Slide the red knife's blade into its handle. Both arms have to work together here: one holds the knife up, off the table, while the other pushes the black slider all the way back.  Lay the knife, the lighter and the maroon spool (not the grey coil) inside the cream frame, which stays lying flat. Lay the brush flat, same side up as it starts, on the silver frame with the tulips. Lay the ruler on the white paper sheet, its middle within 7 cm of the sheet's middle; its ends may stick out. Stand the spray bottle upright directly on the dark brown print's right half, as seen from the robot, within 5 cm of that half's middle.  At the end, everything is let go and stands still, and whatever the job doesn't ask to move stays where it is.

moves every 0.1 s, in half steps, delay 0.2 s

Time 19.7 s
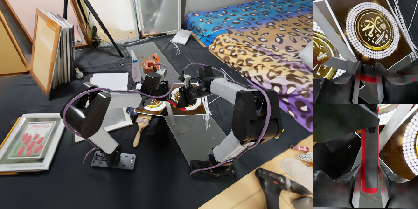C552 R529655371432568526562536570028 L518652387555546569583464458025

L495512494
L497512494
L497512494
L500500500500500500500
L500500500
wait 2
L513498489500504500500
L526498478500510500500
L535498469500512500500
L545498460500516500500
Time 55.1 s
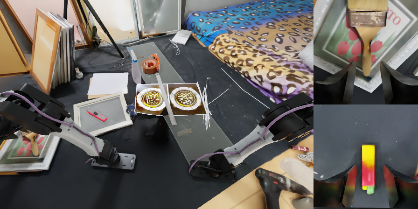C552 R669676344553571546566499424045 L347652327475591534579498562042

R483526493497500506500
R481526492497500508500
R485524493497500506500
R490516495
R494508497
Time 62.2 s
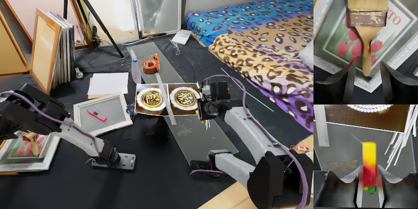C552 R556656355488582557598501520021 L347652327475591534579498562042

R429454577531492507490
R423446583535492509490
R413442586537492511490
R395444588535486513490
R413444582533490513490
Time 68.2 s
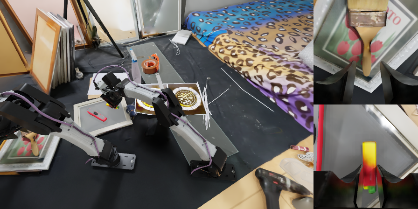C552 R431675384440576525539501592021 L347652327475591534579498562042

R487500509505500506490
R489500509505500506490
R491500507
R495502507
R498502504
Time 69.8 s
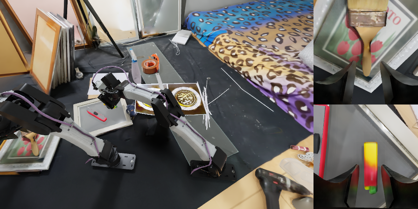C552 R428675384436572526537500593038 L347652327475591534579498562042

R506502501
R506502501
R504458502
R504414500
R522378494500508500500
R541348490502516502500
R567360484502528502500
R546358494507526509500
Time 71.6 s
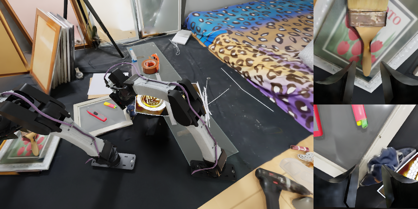C552 R454661375455582535561499579038 L347652327475591534579498562042

R548400520520530526500
R544396522525532528500
R548398520525534528500
R569408510522538526500
R550406518522532526500
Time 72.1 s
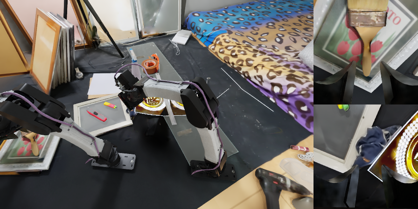C552 R468660371462583542571497570038 L347652327475591534579498562042

R550408520524534526500
R554412517524536526500
R571420508522540524500
R554418515522534524500
R552418517524534524500
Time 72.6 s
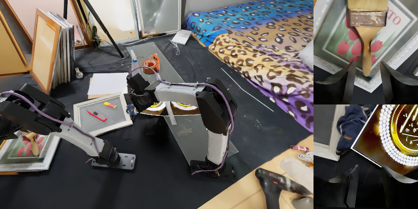C552 R485659367471582550583495556038 L347652327475591534579498562042

R559424513524536524500
R577430505522540522500
R557428511522534522500
R557428513522534522500
R567438506520536518500
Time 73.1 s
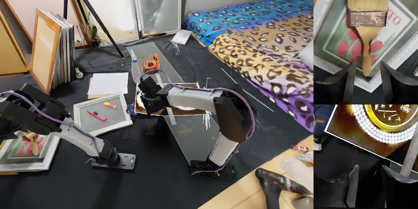C552 R497657365479580556590494543038 L347652327475591534579498562042

R584444500520540516500
R567442504520534516500
R570446500519534514500
R578452495517534513500
R595458489515538513500
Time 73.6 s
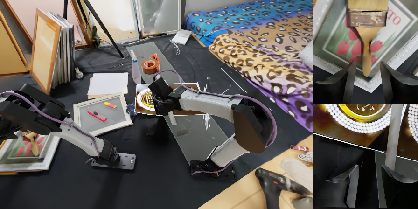C552 R508655364486578561596495528038 L347652327475591534579498562042

R576454495515532513500
R574456495517534511500
R578462491517534509500
R595468485515538509500
R580464491515532509500
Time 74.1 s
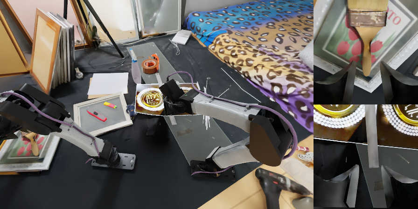C552 R522654361496577563599495513038 L347652327475591534579498562042

R578462491517534509500
R581468489517534509500
R597472483515538507500
R577470489515532507500
R575470487515530507500
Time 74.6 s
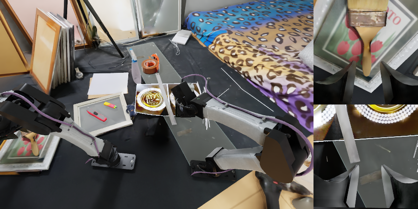C552 R538654357507577564600495495038 L347652327475591534579498562042

R581476485514532505500
R597478479514536505500
R573476485516528505500
R571476484516528503500
R577478483514530503500
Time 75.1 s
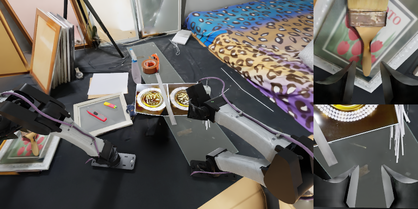C552 R553653354519576562597496476038 L347652327475591534579498562042

R593480480514536501500
R567480484514526501500
R563482482512522501500
R569482482512524501500
R588482478514532501500
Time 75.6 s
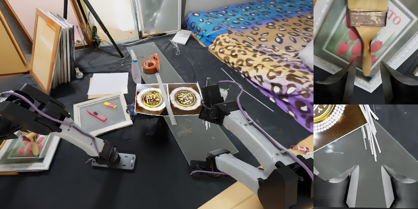C552 R566653351530576558591496459038 L347652327475591534579498562042

R559482485514520501500
R555484485514516499500
R561484486514518499500
R581482483514528499500
R556478493518518496500
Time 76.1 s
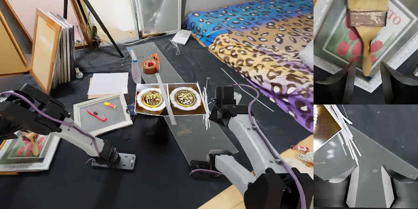C552 R581655346541577549581495441038 L347652327475591534579498562042

R554476499520514496500
R562476500520516494500
R586472498522526494500
R561472509521516492500
R563472512521516490500
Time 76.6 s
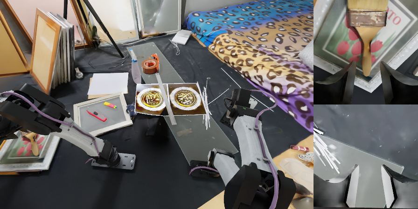C552 R595656340548578539568495426038 L347652327475591534579498562042

R571470512523518488500
R593468506523526486500
R571464512523518486500
R574460515523516484500
R584454515522520482500
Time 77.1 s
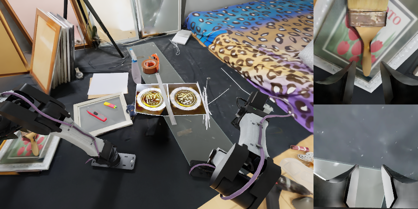C552 R607659336553580528554494416038 L347652327475591534579498562042

R603452509522528480500
R584446519522520478500
R588442518524520476500
R598442513522522476500
R615446504520530476500
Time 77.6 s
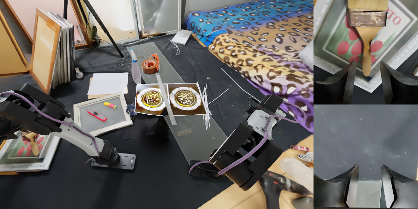C552 R618660333555581521542495409038 L347652327475591534579498562042

R591444512520522476500
R591442512520522474500
R599442507518526472500
R618444497516534472500
R597444501516528472500
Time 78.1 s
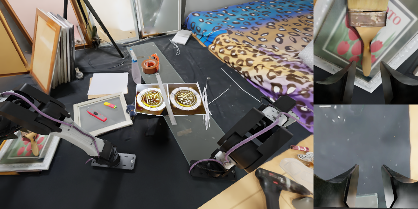C552 R631661331557581512528495404038 L347652327475591534579498562042

R598442497516530472500
R604442495516534472500
R621444487514540473500
R598444491512534473500
R595448489511534471500
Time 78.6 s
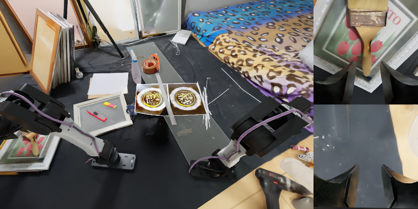C552 R646662328559581503512494401038 L347652327475591534579498562042

R601450487511536471500
R619456481510542473500
R623464479510536473500
R619466479510528473500
R609468480510522473500
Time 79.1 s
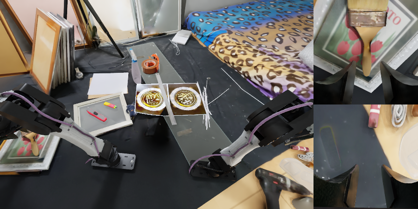C552 R661665325559580491494493400038 L347652327475591534579498562042

R593460486510516473500
R586458492509512471500
R578458497508508473500
R576460497508506473500
R570458498508506475500
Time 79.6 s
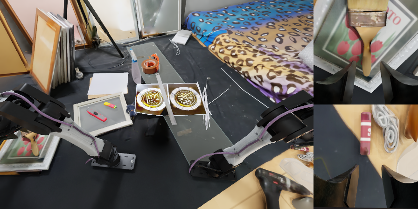C552 R672670321559579487487494401038 L347652327475591534579498562042

R562454498508504475500
R560450501508502475500
R558450503508500475500
R556452503508500475500
R557454505508500475500
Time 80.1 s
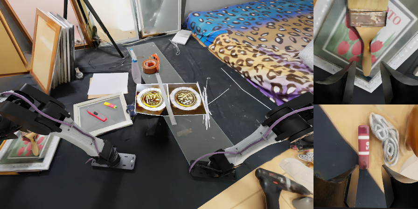C552 R677673320560579486485494401038 L347652327475591534579498562042

R555452505508500475500
R551448505508500475500
R547444506508502477500
R543440506506502477500
R543442506506502477500
